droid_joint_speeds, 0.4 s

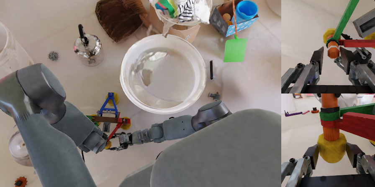R joints -42 78 -65 48 28 36 -3, 262 202 53, 26 93 -27, 96 -27 0, 50. L joints -36 -85 147 -112 156 -15 2, 261 208 143, 0 1 -100, 46 -89 -1, 32. Camera 110 68 1198, 28 -14 -95, -44 -90 0

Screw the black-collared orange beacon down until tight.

[0.00, 0.00, 0.00, 0.00, 0.00, 0.00, 0.00, 0.92, 0.14, 0.76, -0.55, 0.00, -1.40, -0.44, 0.10, 0.68]
